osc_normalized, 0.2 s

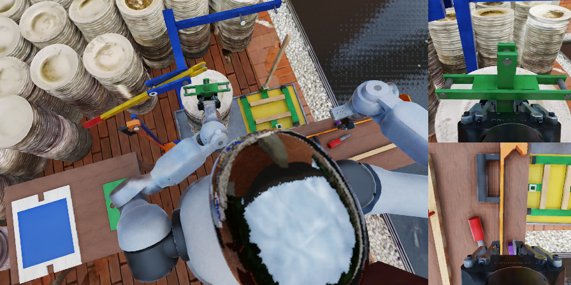R 192 -500 560, 0 -18 -98, 100 0 0, 23. L 492 -39 522, 81 -13 -57, -16 -99 0, 28. Camera 50 58 1474, 22 -6 -97, -28 -96 0

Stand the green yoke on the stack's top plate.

[0.000, 0.000, 0.000, 0.000, 0.000, 0.000, 0.58, 0.001, 0.000, -0.018, 0.000, 0.000, 0.000, 1.00]
